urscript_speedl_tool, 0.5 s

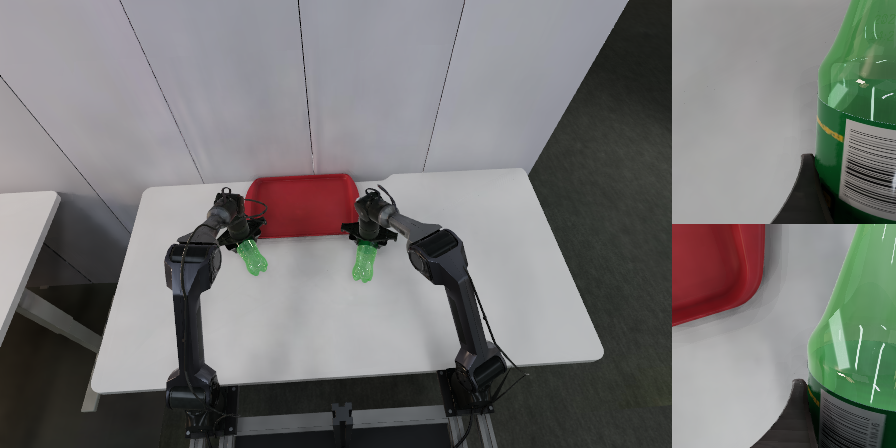R 86 1030 624, 4 99 10, 97 -1 -23, 60. L -300 1037 626, -6 100 5, 83 2 55, 59. Camera 1094, -1 83 56, 100 1 0

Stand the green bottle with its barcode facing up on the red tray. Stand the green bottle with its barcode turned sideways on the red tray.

speedl(in_tool([0.002, -0.002, 0.001, 0.01, 0.01, 0.00]), a=5) # right
rq_move(207) # right
speedl(in_tool([0.000, 0.000, -0.001, 0.00, 0.00, 0.00]), a=5) # left
rq_move(211) # left
